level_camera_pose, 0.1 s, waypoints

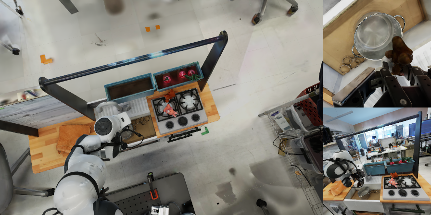R -245 1070 167, -5 98 18, -95 -10 30, 30. Camera 1232, 0 97 24, 100 0 0
R439767292495598518405490530030

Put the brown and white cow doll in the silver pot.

R440767289496599517404491528000
